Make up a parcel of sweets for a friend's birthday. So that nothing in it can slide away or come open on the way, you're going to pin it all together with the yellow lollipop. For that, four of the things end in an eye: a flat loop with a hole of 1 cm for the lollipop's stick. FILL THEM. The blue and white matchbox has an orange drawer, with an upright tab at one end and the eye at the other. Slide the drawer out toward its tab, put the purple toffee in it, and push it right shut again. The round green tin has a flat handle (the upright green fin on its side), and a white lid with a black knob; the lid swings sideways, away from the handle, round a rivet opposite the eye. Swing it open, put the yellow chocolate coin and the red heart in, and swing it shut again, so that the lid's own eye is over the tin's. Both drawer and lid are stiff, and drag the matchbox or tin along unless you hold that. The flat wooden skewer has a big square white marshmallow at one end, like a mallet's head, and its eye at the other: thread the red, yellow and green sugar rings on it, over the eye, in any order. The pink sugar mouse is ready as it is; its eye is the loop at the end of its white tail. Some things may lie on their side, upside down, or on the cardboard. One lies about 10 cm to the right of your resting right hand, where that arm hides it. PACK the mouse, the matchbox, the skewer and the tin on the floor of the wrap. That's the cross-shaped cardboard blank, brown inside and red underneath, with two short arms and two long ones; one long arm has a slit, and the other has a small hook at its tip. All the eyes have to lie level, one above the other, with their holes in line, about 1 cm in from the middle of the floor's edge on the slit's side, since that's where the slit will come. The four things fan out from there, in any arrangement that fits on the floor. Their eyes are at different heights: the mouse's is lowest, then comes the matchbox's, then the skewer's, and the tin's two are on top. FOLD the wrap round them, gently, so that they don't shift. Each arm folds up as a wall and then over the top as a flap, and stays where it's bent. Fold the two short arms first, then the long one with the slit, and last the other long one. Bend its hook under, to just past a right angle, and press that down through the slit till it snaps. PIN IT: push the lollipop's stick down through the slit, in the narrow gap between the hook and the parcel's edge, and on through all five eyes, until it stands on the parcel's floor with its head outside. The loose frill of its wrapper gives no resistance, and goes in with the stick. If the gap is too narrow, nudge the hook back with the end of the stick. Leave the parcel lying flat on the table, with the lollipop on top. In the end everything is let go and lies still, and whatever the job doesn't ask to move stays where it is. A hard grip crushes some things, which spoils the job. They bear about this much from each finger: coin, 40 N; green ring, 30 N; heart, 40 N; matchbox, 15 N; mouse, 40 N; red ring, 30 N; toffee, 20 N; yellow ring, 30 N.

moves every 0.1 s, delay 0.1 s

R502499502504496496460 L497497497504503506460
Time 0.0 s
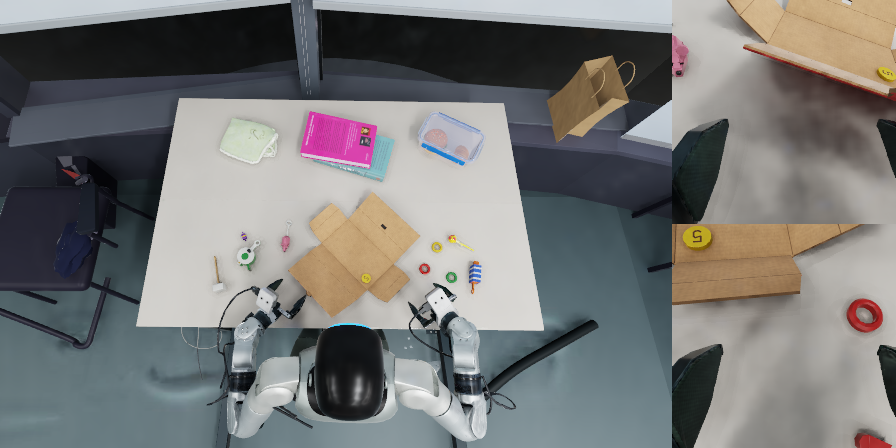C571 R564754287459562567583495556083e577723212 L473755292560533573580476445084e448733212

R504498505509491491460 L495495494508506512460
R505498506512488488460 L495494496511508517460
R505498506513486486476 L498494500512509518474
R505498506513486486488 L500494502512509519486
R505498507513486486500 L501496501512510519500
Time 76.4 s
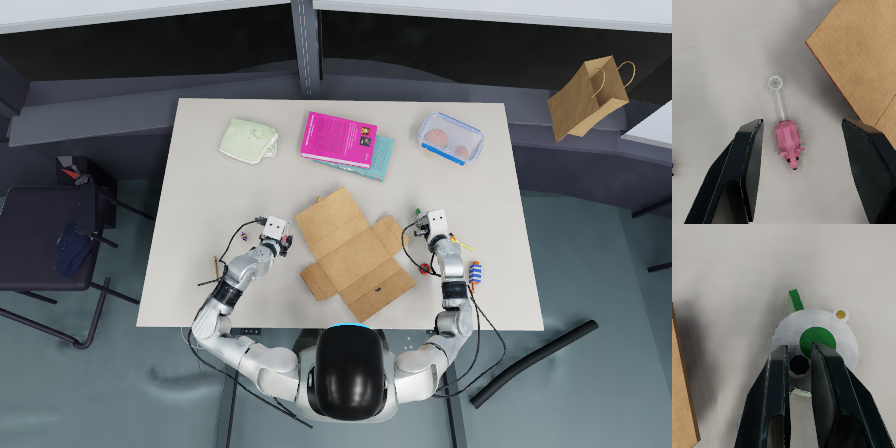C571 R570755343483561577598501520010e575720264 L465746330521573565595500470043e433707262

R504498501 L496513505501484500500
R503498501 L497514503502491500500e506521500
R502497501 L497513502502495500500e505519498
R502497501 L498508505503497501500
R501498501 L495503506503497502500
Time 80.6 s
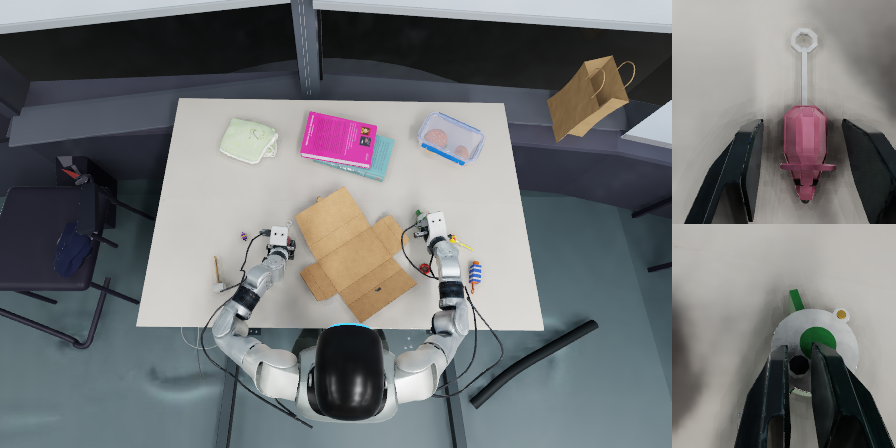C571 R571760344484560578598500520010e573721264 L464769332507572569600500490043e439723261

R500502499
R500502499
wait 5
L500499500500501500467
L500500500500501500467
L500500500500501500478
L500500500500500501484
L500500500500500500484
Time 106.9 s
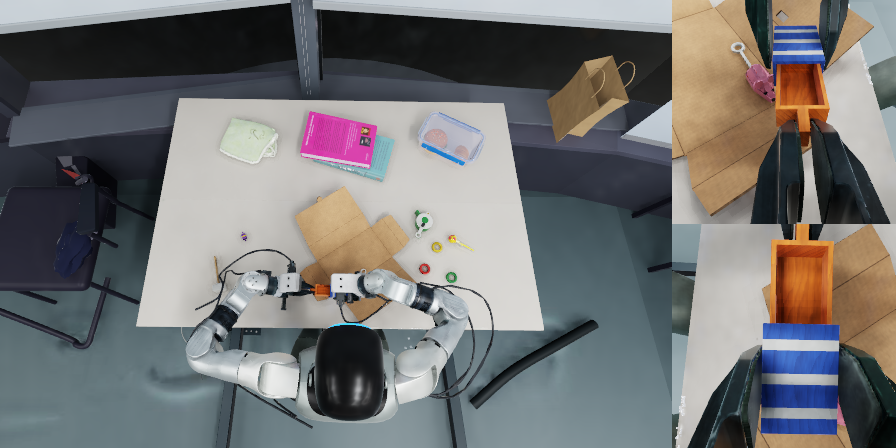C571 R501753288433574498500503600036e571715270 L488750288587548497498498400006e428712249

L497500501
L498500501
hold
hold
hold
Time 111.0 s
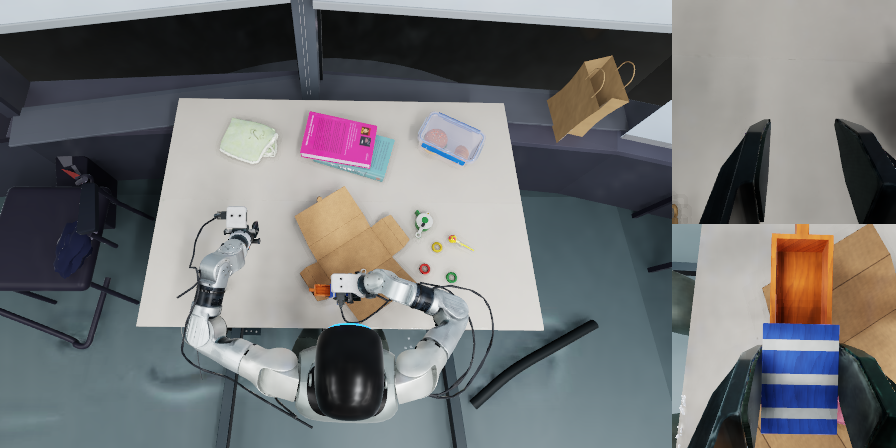C571 R501753288433574497500504600036e571715270 L441735334501570571600496503035e431705260

L469516504499476502500e507521507
L479526502498477502500e511529509
L484528502499478503500
L485516501500484504500
L490514502501491503500
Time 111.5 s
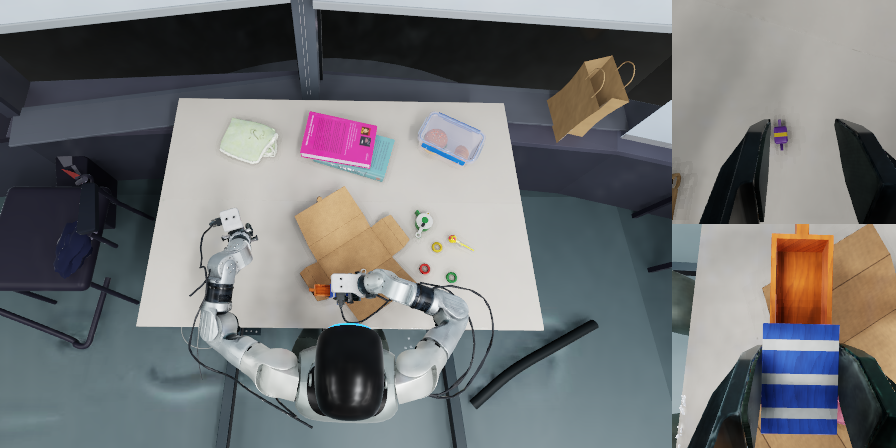C571 R501753288433574497500504600036e571715270 L433747335479573564594498533035e434714262

L493514501501496502500
L496517501
L497514502
L497511502
L498508502
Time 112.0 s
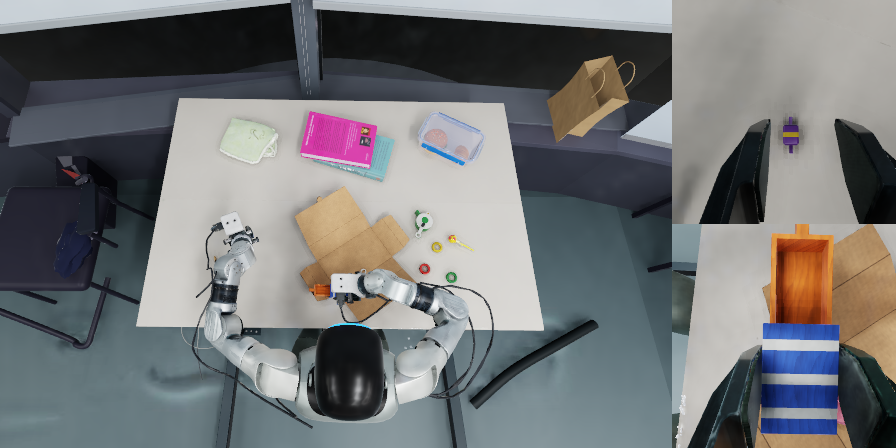C571 R501753288433574497500504600036e571715270 L432754334474573563592499539035e436718262

L498507502
L499507502
L498507501
L498507502
L498503502
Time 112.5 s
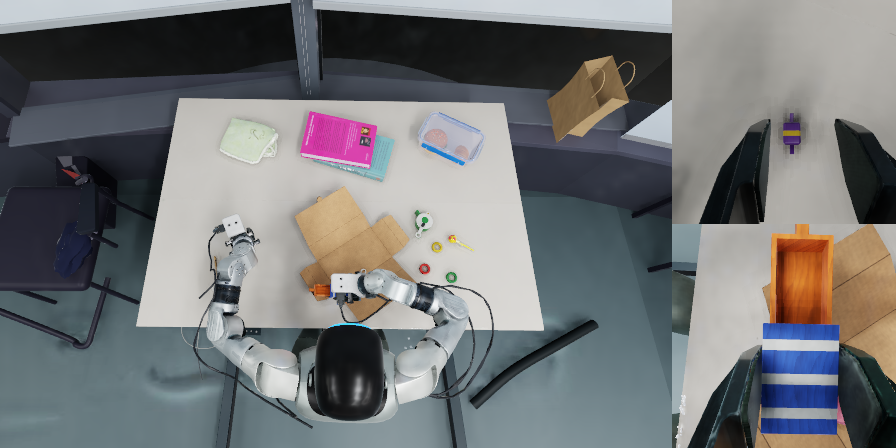C571 R501753288433574497500504600036e571715270 L431758334474573563592499539035e436719261

L499501502
L499499501
L499499501
L499498501
L499498502
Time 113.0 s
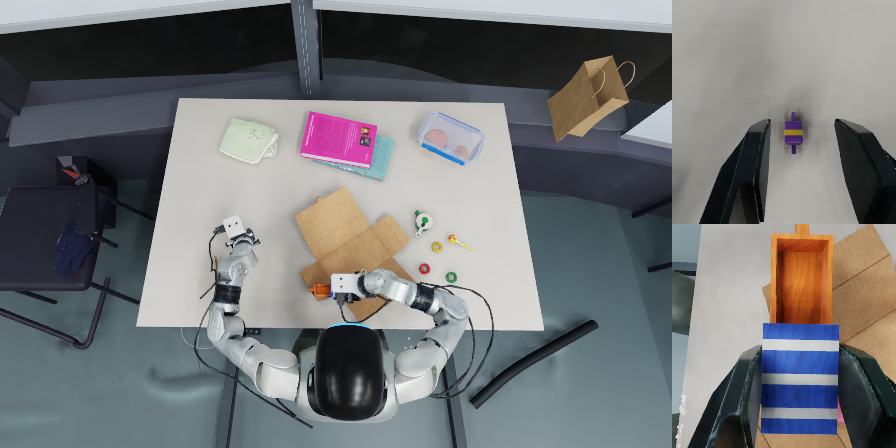C571 R501753288433574497500504600036e571715270 L431759334474573563592499539035e437720261

L499498502
L500498502
hold
hold
hold
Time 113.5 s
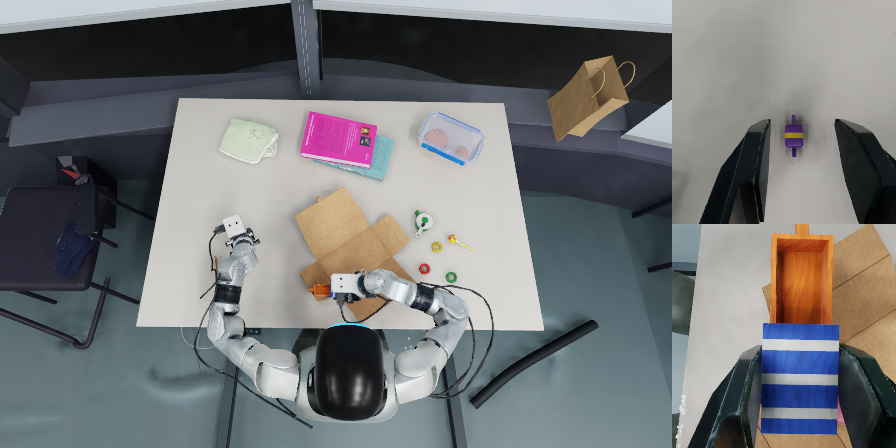C571 R501753288433574497500504600036e571715270 L431758335473572564592500539035e437720261

hold
L499508499
L498515499
L497518498500499500500
L497513498
L498511498
L498510498
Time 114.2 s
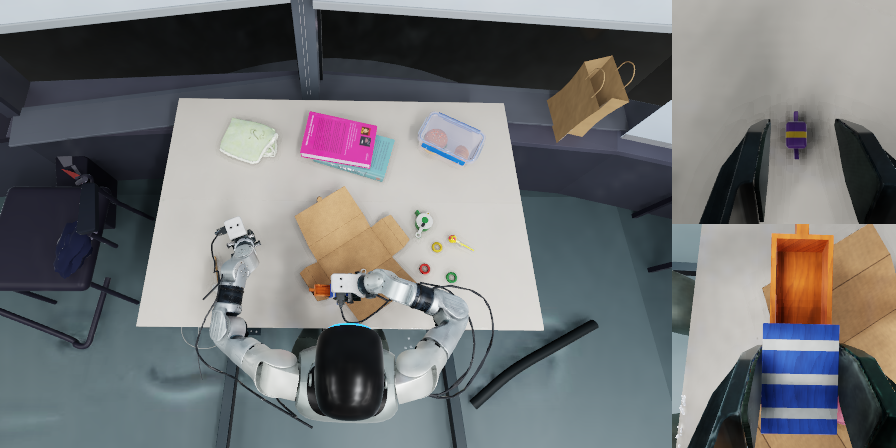C571 R501753288433574497500504600036e571715270 L431763335473572564592500539035e438722261

L498512498
L498511498
L499511498
L499511497
L499510497
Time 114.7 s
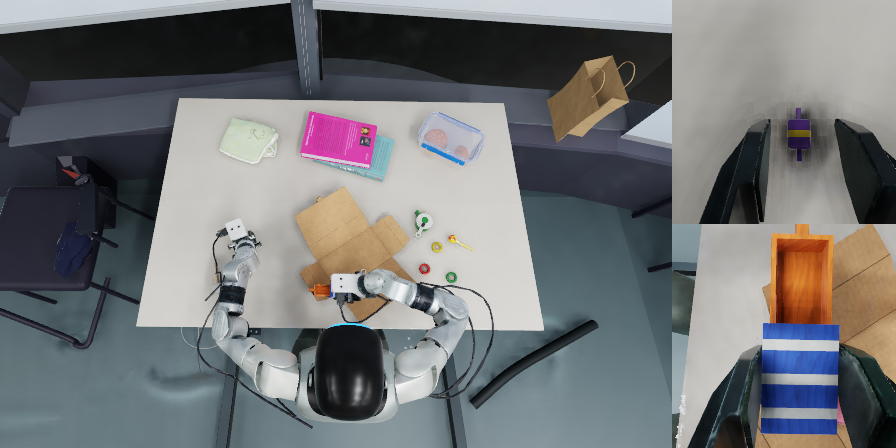C571 R501753288433574497500504600036e571715270 L431766335473572564592500539035e438723261

L498507497
L499504498
L499503498
L499503498
L499502498
L499502498
hold
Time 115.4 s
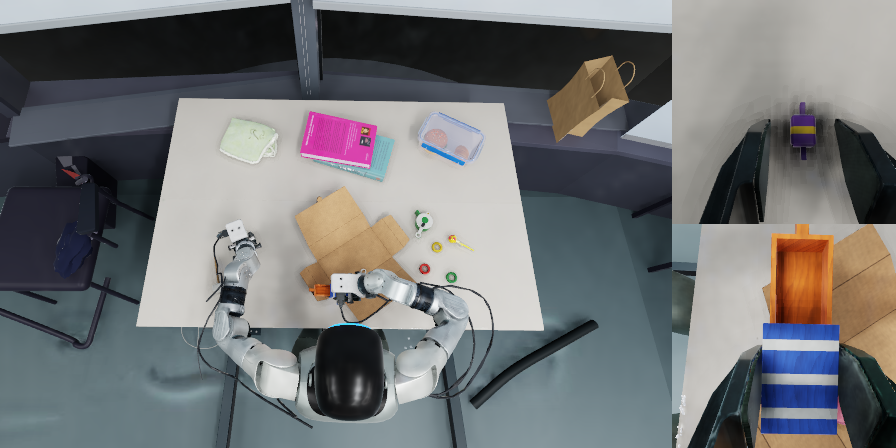C571 R501753288433574497500504600036e571715270 L430768334473572564592500540035e439723261

hold
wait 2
L500500500500500501494
L500500500500500501494
L500499500501500500488
L501500500500500500488
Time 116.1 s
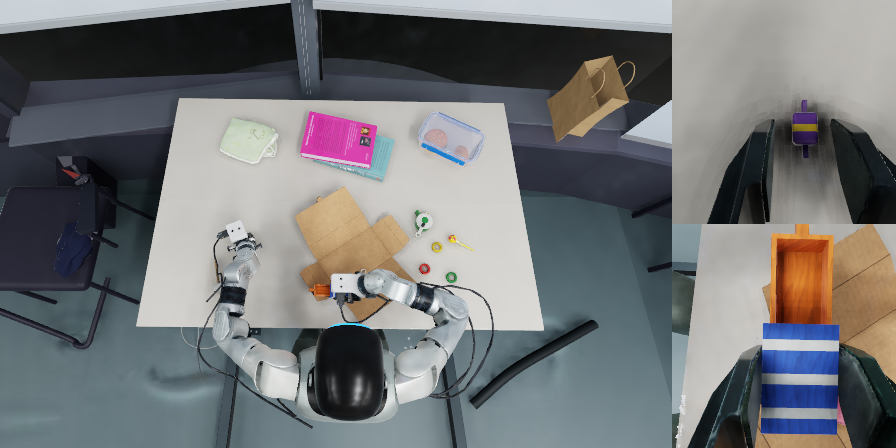C571 R501753288433574497500504600036e571715270 L430769334473572564592500539029e439724261

L500499501500500500488
L500500500500499500489
L500500501500500500493
hold
hold
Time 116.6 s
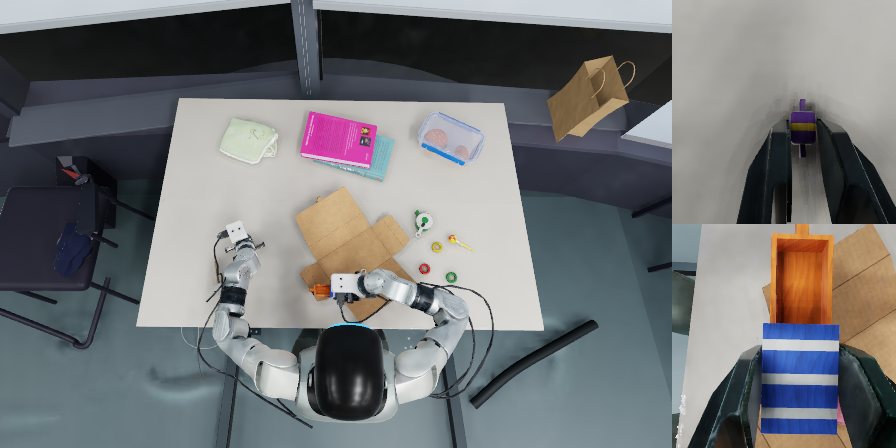C571 R501753288433574497500504600036e571715270 L430769334472572564592500540014e438723261

hold
L501500500500500500506
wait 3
L501477500
L501454500
L502441500500504499500
L504443500500508498500
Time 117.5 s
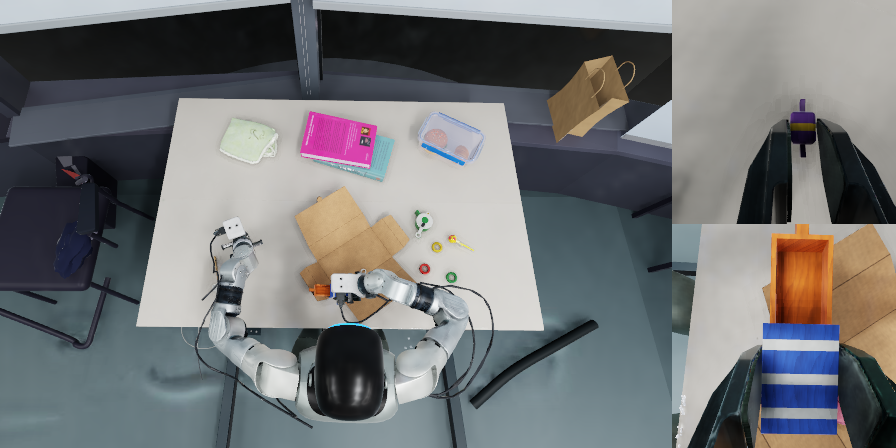C571 R501753288433574497500504600036e571715270 L429759334471571564592502539014e437720261

L505453498499515498500
L507460496499520498500
L513467492499523498500
L518471489498523499500
L525478485498523499500
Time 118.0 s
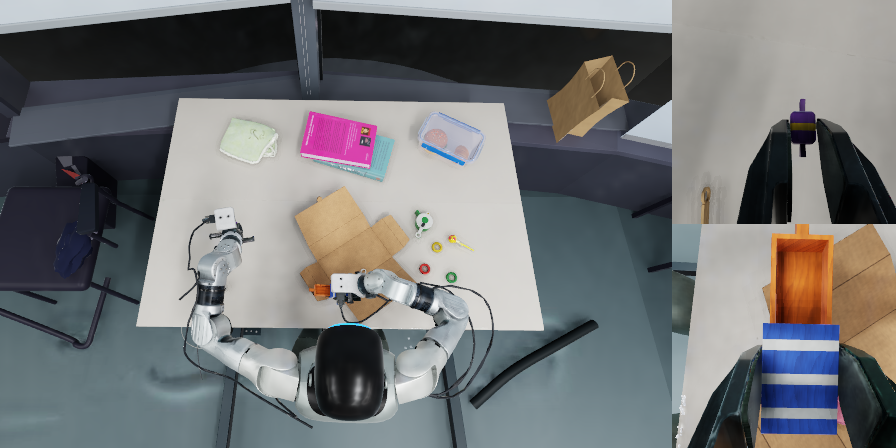C571 R501753288433574497500504600036e571715270 L432739333488572569599502515014e431708260

L528483483499523499500
L531490480499523499500
L532493480500523499500e495495487
L532495480500523499500e496497488
L531495481501523500500
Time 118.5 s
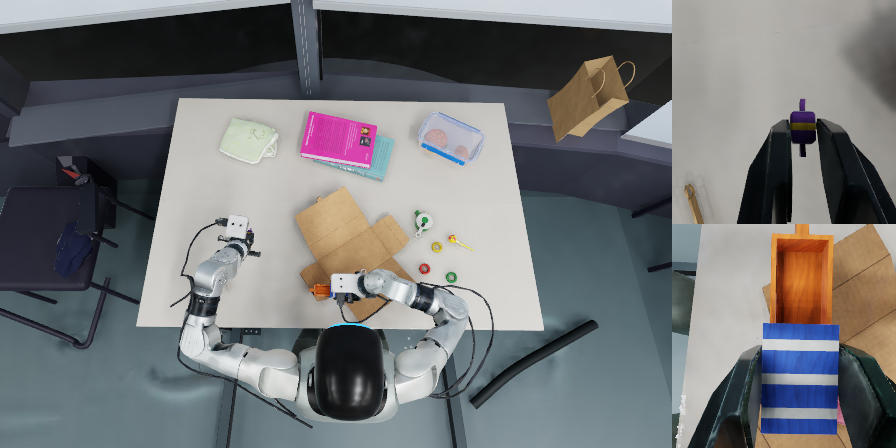C571 R501753288433574497500504600036e571715270 L445735325514574566598500480014e428702254

L530494481501522500500
L530495481501522500500
L531495482501522499500
L530495482501522500500
L530496481501522500500
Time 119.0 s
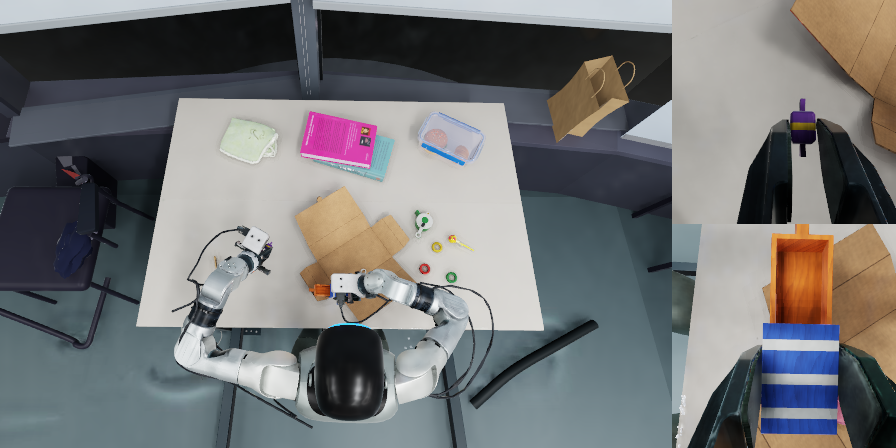C571 R501753288433574497500504600036e571715270 L459734315536574556585499447014e427700250

L529497481501522500500
L529498481500522500500
L529498481500522500500
L528500479499522500500
L528501479499522500500
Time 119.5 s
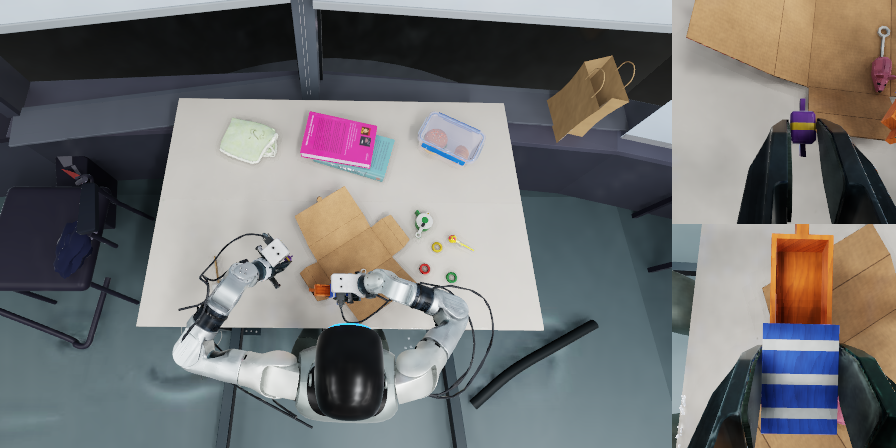C571 R501753288433574497500504600036e571715270 L473733306554574540561499421014e427699250

L529501480499522500500
L530501480499522500500
L529503479498522500500
L527505478498522500500
L525507479498520501500
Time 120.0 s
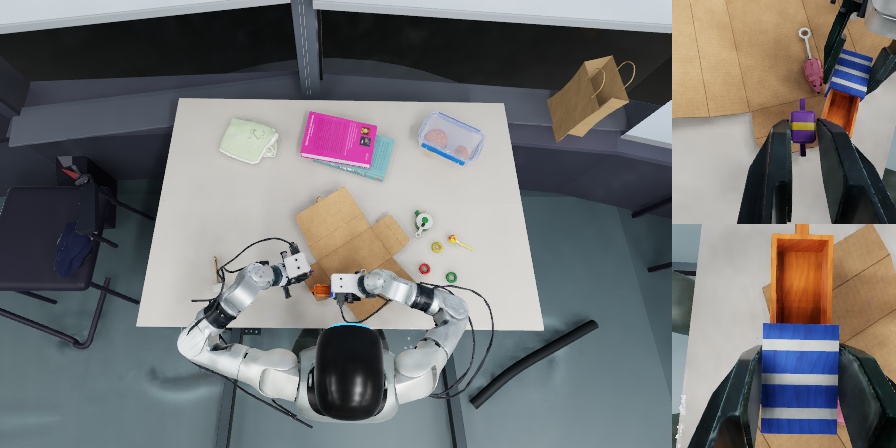C571 R501753288433574497500504600036e571715270 L487732296565574519529499404014e429700255

L523508482498518501500
L518507486498514500500
L509513492498509501500
L504514496498505500500
L503514499499504500500
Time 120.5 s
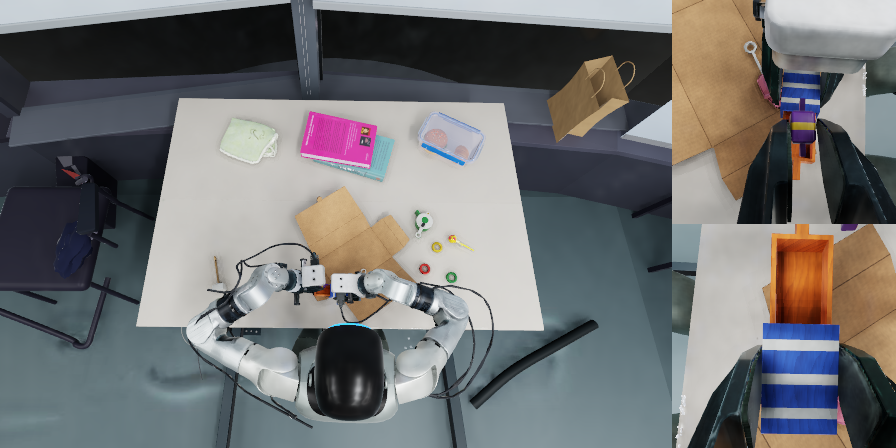C571 R501753288433574497500504600036e571715270 L495735289567575502506497400014e431704261

L502512500
L501510500500502499500
L501510500
L501509500499502499500
L502509501
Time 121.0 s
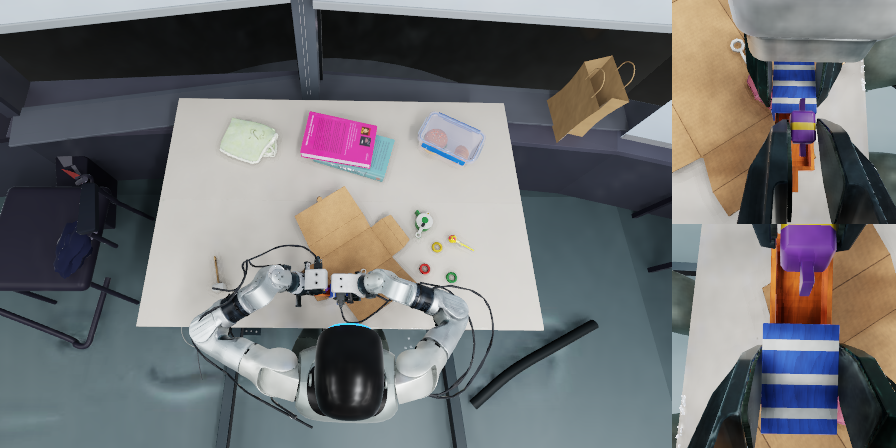C571 R501753288433574497500504600036e571715270 L496740288567574498500497400014e432706261

L501507501499501500500
L500504502
L499502501
hold
hold
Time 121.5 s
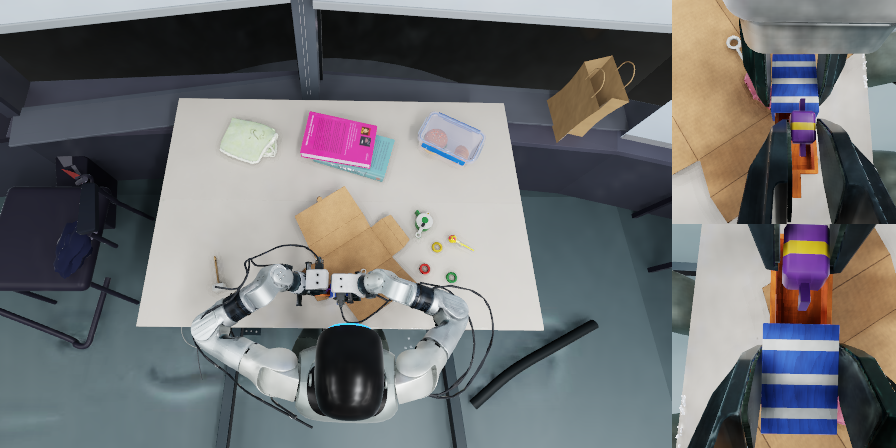C571 R501753288433574497500504600036e571715270 L496742288566575497499497400014e432707261

hold
hold
hold
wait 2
L500504501
L499507501
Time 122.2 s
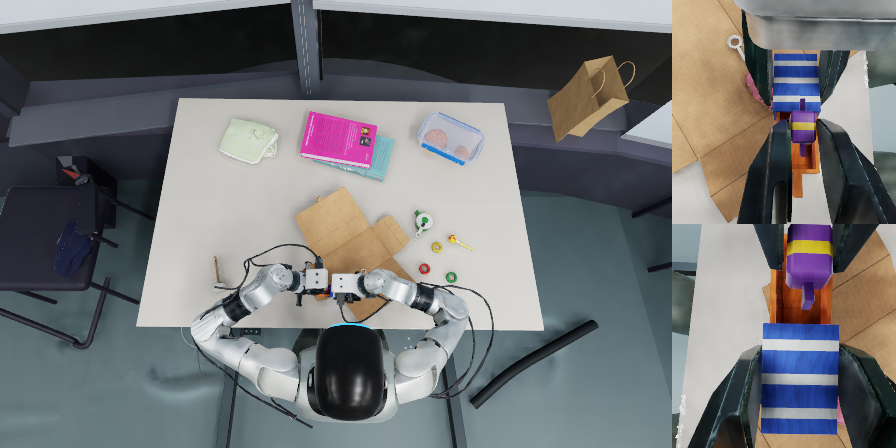C571 R501753288433574497500504600036e571715270 L496742288567574497499496400014e432708261

L498510501501500499500
L498510500
L498509501
L498508501
L498508501501500500500
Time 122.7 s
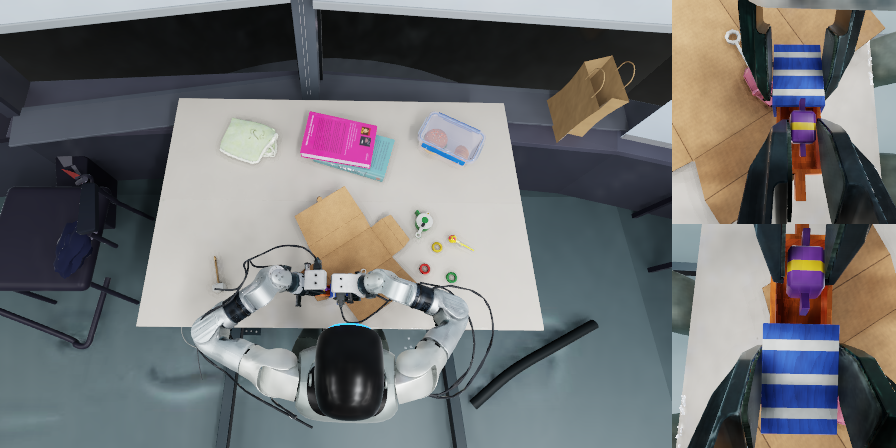C571 R501753288433574497500504600036e571715270 L496746289568573497499496400014e431709259

L499505500
L500502500
hold
hold
L500501499500500500514
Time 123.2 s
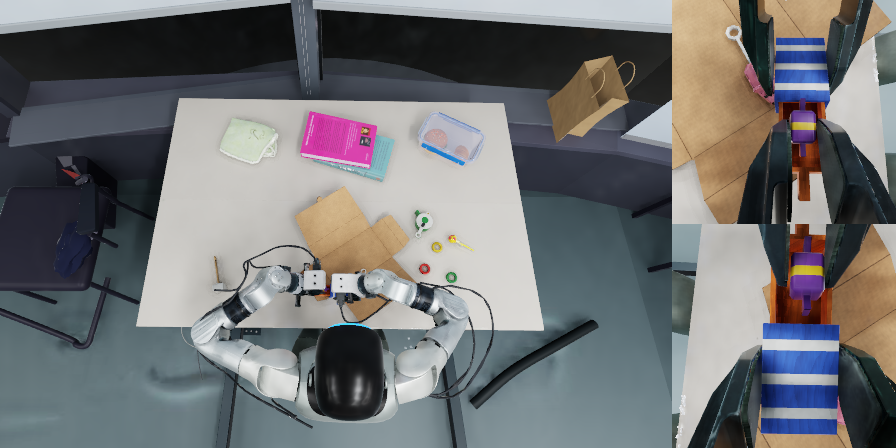C571 R501753288433574497500504600036e571715270 L495747289568573497499497400014e431710259

L500501499500500500507
hold
hold
hold
hold
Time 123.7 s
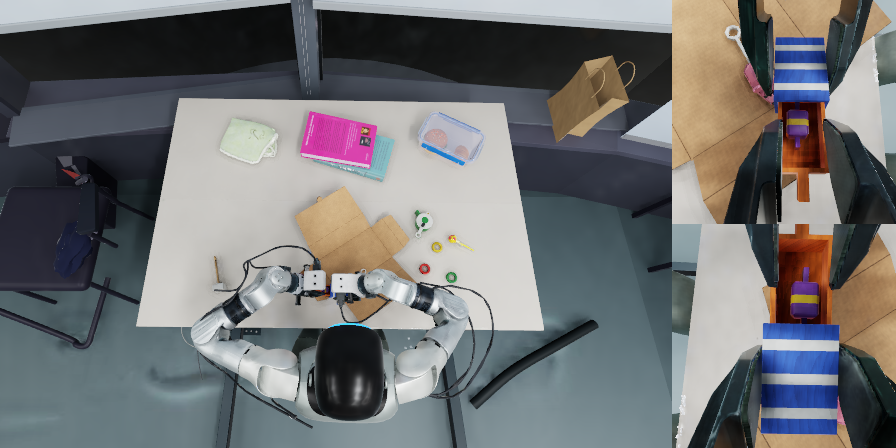C571 R501753288433574497500504600036e571715270 L495747289568573498499497400021e431709258

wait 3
L492495499499500499500
L486489499499500498500
L480488500500500496500
L483490501500501494500
L485493502501501493500
L492493503501501495500
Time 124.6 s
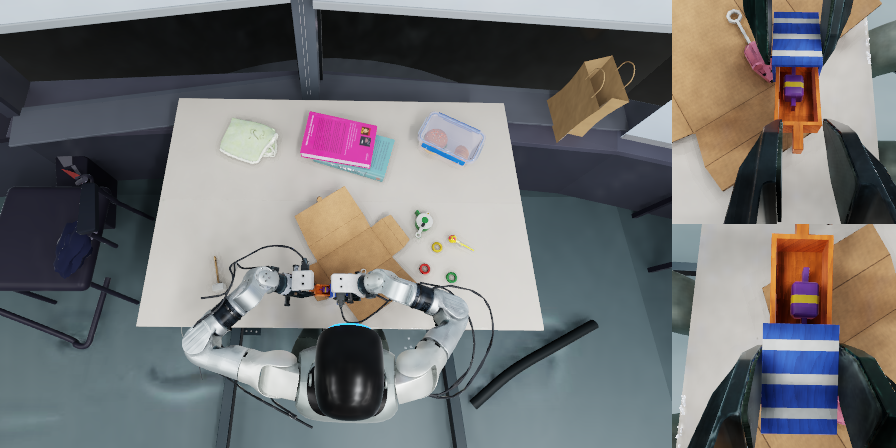C571 R501753288433574497500504600036e571715270 L488746288570572497500496400021e428706253

L493494503501500496500
L493495502501500497500
L492496501500499497500
L492495502500500496500
L493495502500500496500
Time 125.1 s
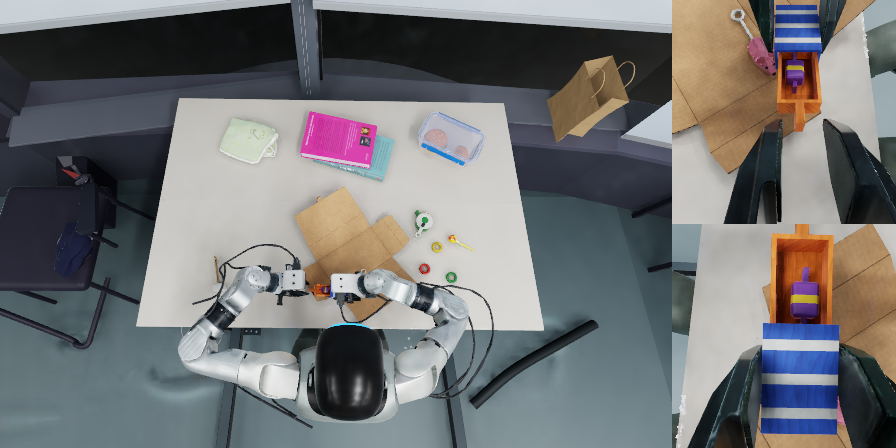C571 R501753288433574497500504600036e571715270 L484745289573569497499497400021e427704250

L492496502500499497500
L494496501
L497496501
L500496502
L500497501
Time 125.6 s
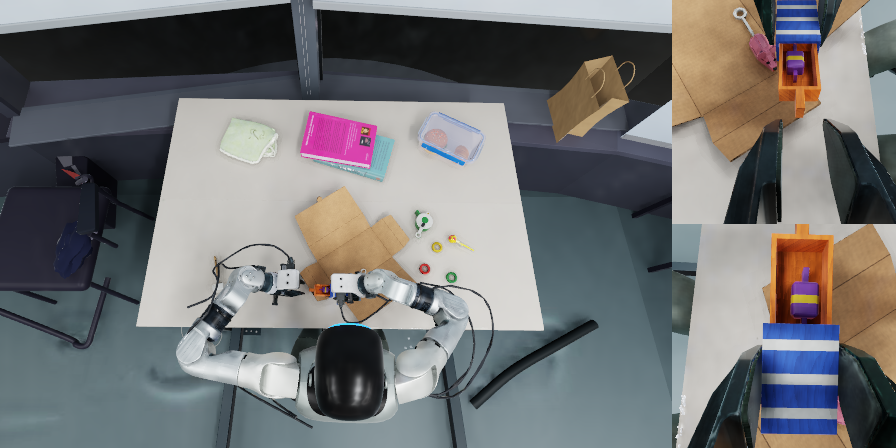C571 R501753288433574497500504600036e571715270 L482744289574567497499497400021e427703249

L500498501
L500498501
hold
hold
hold
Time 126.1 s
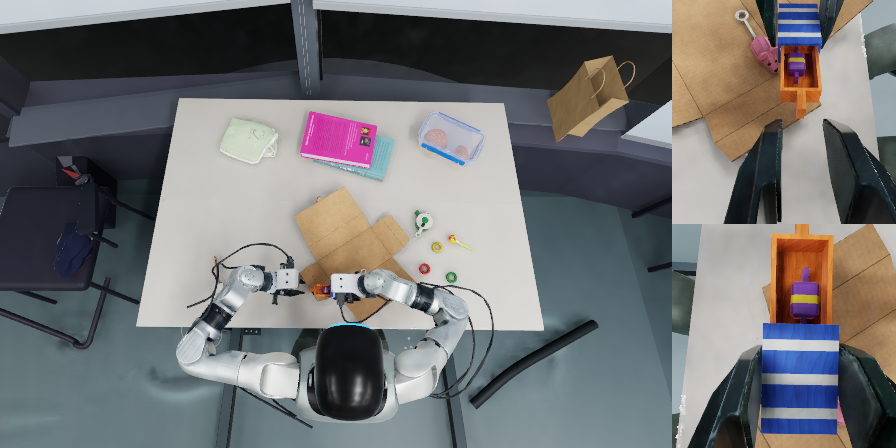C571 R501753288433574497500504600036e571715270 L482744289575567498500497400021e427704249

hold
L501509500501500499494
L501518499501501499494
L507518499501501500490
L512513499500500501491
L517508499500500502493
L519507498500501501495
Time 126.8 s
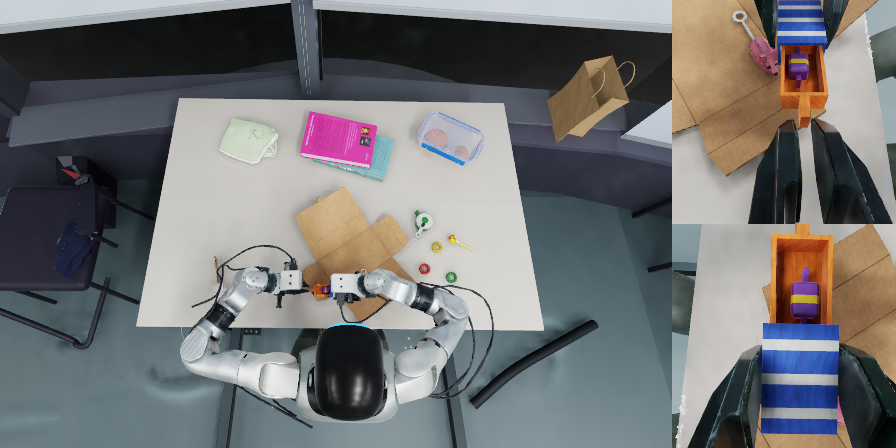C571 R502753288433574498500504600036e571715270 L485748289576565498500497400006e427707250

L519506498
L516505497
L513505497
L509504497
L508504497
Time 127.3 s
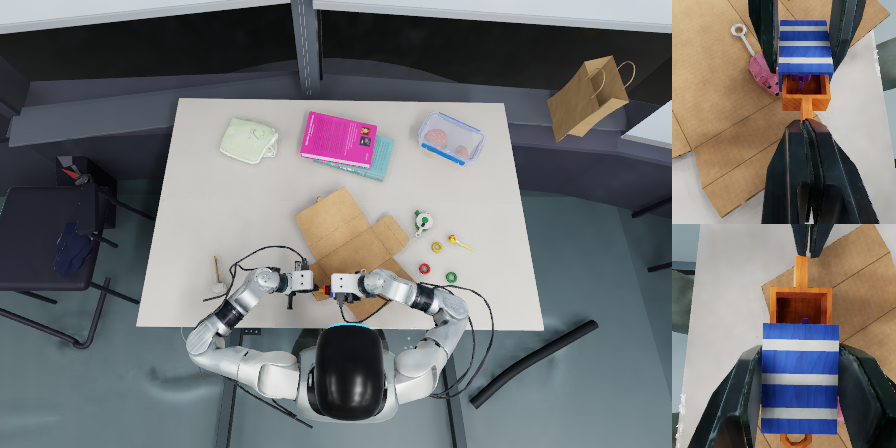C571 R502753288433574498500504600036e571715270 L491749289576565498500498400000e429711253

L508503497
L510503497
L510504497
L509504497
L506503497
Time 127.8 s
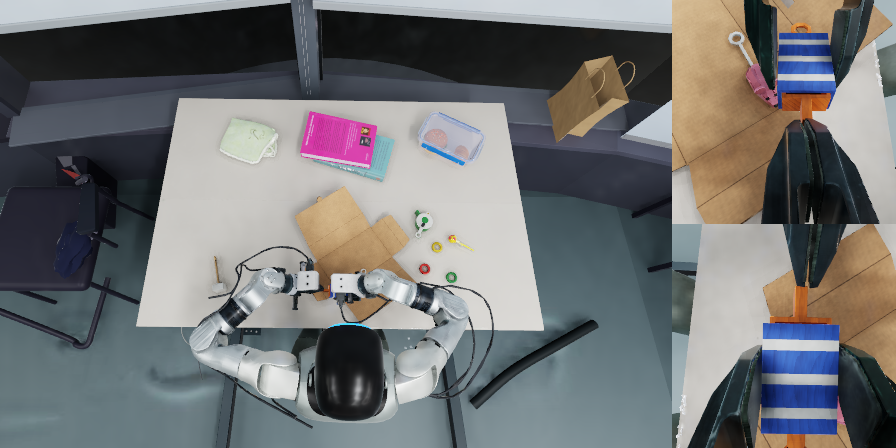C571 R501753288433574497500504600036e571715270 L495749289576565498500497400000e430712254

L503502497
L502502497
L502502498
L502502498
L502502498
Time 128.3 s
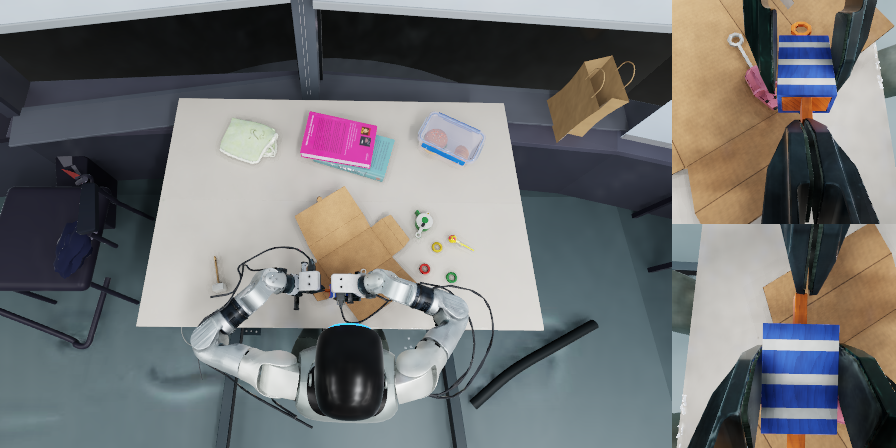C571 R502753288433574497500504600036e571715270 L495750289576565498500497400000e430713255

L502501498
L501501498
L501500498
hold
hold
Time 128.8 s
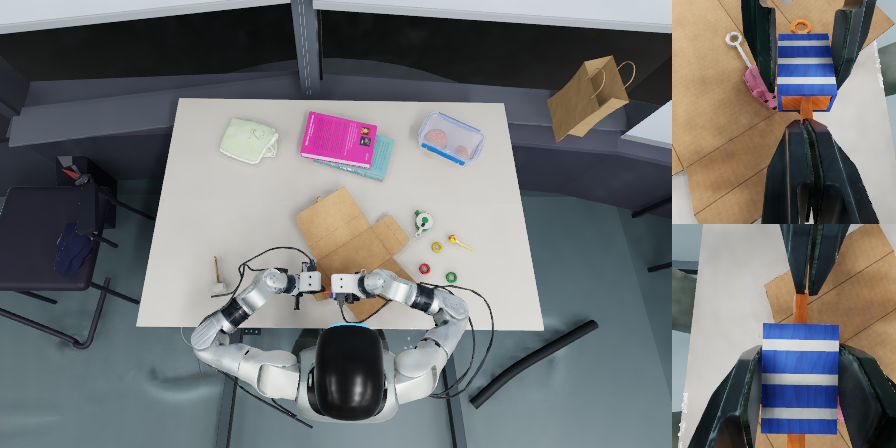C571 R502753288433574497500504600036e571714270 L496750289575566498499498400000e430713255

hold
hold
R504493508500504499500 L490495499499500500540
R508486517500509499500 L480489499499500500540
R513491522498516496500 L472490510499491500540
R519503522496521493500 L470493522500482501528
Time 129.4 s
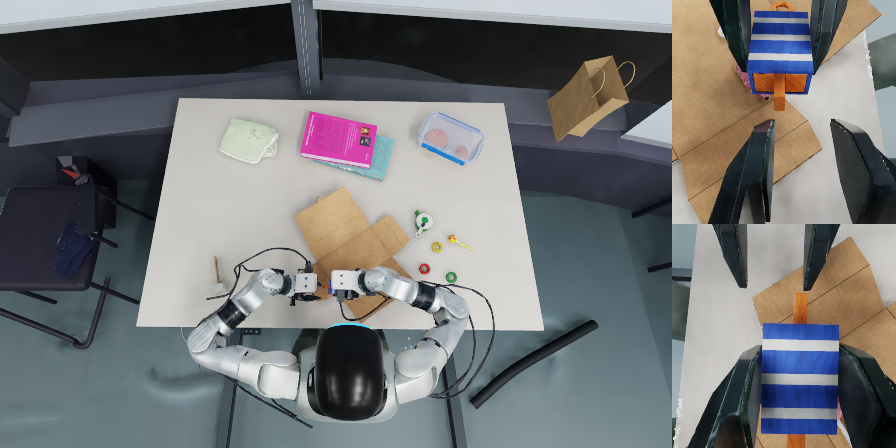C571 R502749291432573502505502600036e571714271 L492749288575566496499496400036e429711253

R518509520495523493500 L470497528500477501515
R518510519495523494500 L468498530500475502506
R519511519495523493500 L467499530499474502500
R519511519495523493500 L466499530499474502500
R519512518495523493500 L466500530499475502500
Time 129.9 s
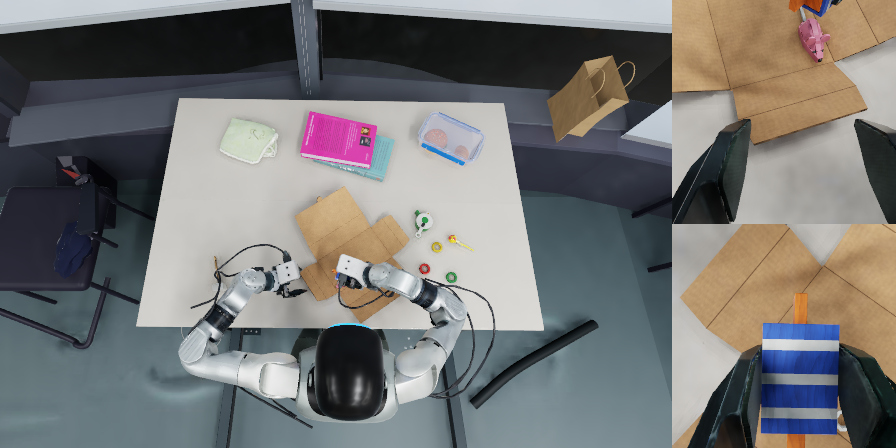C571 R507751301440577520537504593036e570716271 L480750297571568517529493405058e427706249

R519512518495523493500 L465500530499475503500
R519512518495522493500 L463500529499474503500
R519512517495522493500 L462500527499474503500
R520512517495522493500e494501503 L461500525499474503500
R519512515494521493500e496497504 L460500522499474503500
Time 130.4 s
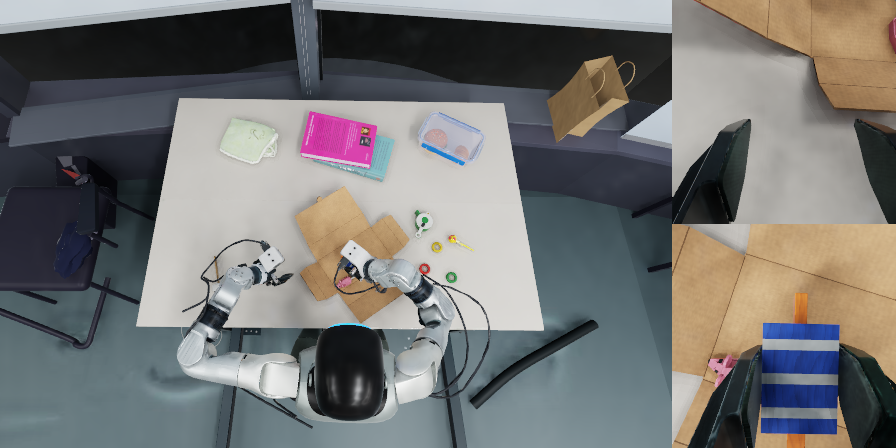C571 R513754310454582535566504575036e565721272 L467752307559571538560492420058e427705247

R519512515494521493500 L457500516499474503500
R515512514494521494500 L455499510499474503500
R510508508496513496500 L456497504499474503500e497494486
R506504502498505497500 L458496499500475503500e498492483
R503502498e506493502 L460494495501475503500
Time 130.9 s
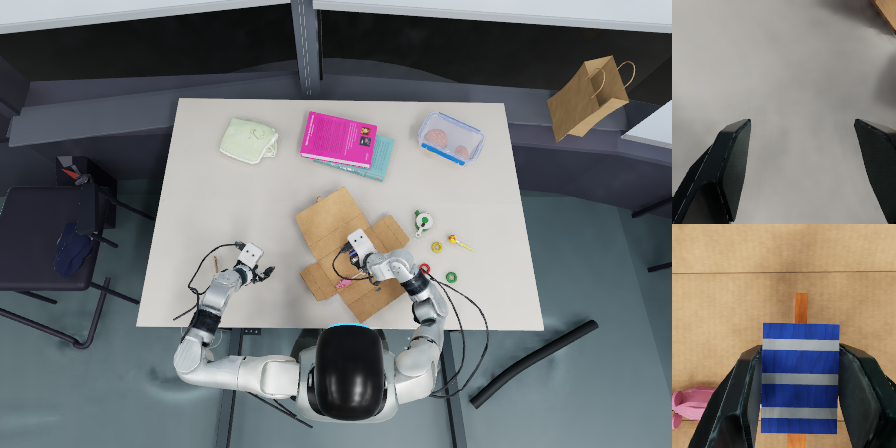C571 R519757317471586542585503553036e562721273 L450755310539576552585492448058e426703243

R502502497e506492502 L463491493502476503500
R501503495498498499500 L465487495504476503500
R500504494498498499500 L466486495504477503500
R502503496 L465487494504477503500
R502502497 L464491491502476503500
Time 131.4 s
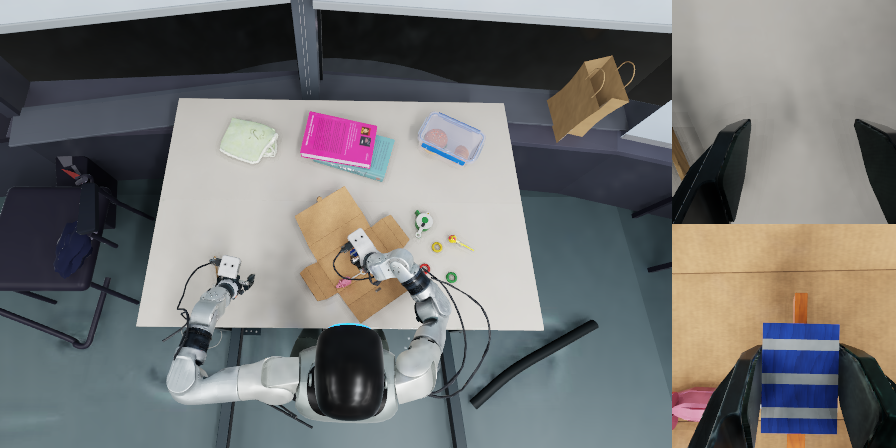C571 R519757317472586542585502552036e563720273 L435757302516579559598494481058e425701234

R501501498 L475492496502484503500
L478493495501486503500
L478496492500487503500
L476498489499485502500
L483497495500490502500
